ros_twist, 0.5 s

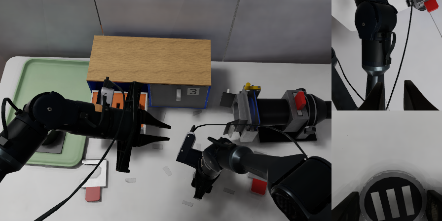R 244 -106 11, 3 7 -100, 93 -36 0, 57. L 231 7 362, 9 -85 -53, 93 -12 35, 17. Camera -17 -7 956, 44 1 -90, 3 -100 0

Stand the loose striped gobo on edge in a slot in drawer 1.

right_twist: {linear: {x: -0.008, y: 0.011, z: 0.107}, angular: {x: 0.06, y: -0.11, z: 0.02}}
right_gripper: {position: 0.017}
left_twist: {linear: {x: -0.019, y: 0.008, z: 0.017}, angular: {x: 0.21, y: -1.09, z: -0.69}}
left_gripper: {position: 0.022}
